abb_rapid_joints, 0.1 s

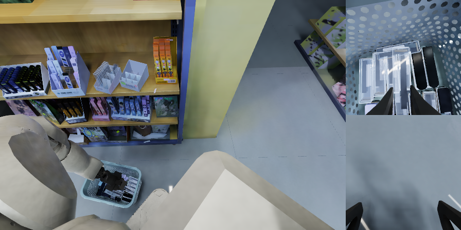R joints -15 -7 3 7 0 29 0, 473 -328 52, 77 -6 -63, 3 -99 13, 89. L joints 1 55 -87 -56 17 -32 2, 57 419 91, 17 -53 -83, -96 -29 0, 20. Torso joints -613. Base. Head 40 58. Camera 106 86 1156, 41 35 -84, 65 -76 0
T_ROB_R: MoveAbsJ [-15.1,-7.0,3.2,7.1,0.1,28.6,0.4], vmax, fine, tool0;
T_ROB_R: g_MoveTo 88.9;
T_ROB_L: MoveAbsJ [0.5,55.1,-87.2,-56.1,17.1,-32.0,2.4], vmax, fine, tool0;
T_ROB_L: g_MoveTo 19.7;
Set_torso [-613.4];
Set_base [0.0,0.0,0.0];
Set_head [40.3,58.2];

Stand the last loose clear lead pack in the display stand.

T_ROB_L: MoveAbsJ [0.4,59.5,-87.3,-61.9,16.9,-29.3,1.6], vmax, fine, tool0;
T_ROB_L: g_MoveTo 9.8;
